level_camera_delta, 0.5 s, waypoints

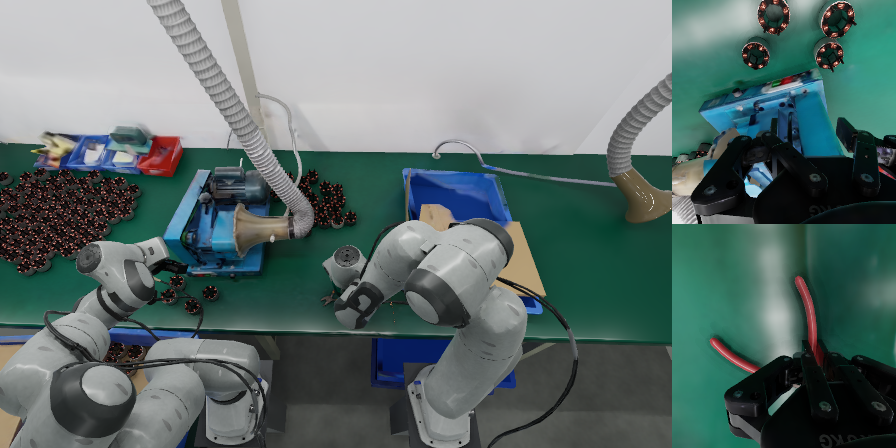R 27 1210 435, 1 100 0, -15 0 -99, 10. L -504 1040 493, 13 91 39, -95 0 31, 68. Camera 1224, 0 85 52, 100 0 0

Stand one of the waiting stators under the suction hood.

R500466500500499501490 L452590504498504501495
